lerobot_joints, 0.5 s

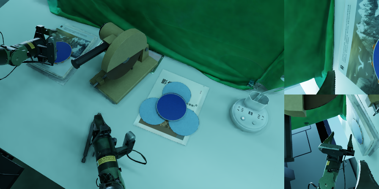R joints 45 97 -21 -3 -63 106, 273 -12 144, 67 72 -18, -31 4 -95, 26. L joints 5 102 -53 0 -14 89, 478 358 112, 84 10 -54, -53 -11 -84, 75. Camera 106 -265 829, 41 23 -88, 50 -87 1
{"right_j1.pos": 44.9, "right_j2.pos": 96.9, "right_j3.pos": -20.7, "right_j4.pos": -3.4, "right_j5.pos": -62.7, "right_j6.pos": 105.7, "right_grip.pos": 26, "left_j1.pos": 4.7, "left_j2.pos": 102.0, "left_j3.pos": -53.5, "left_j4.pos": 0.0, "left_j5.pos": -13.5, "left_j6.pos": 89.2, "left_grip.pos": 76}

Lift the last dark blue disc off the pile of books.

{"right_j1.pos": 44.9, "right_j2.pos": 96.9, "right_j3.pos": -20.7, "right_j4.pos": -3.4, "right_j5.pos": -62.7, "right_j6.pos": 105.7, "right_grip.pos": 26, "left_j1.pos": 6.7, "left_j2.pos": 119.8, "left_j3.pos": -76.4, "left_j4.pos": 5.9, "left_j5.pos": -7.9, "left_j6.pos": 84.3, "left_grip.pos": 77}
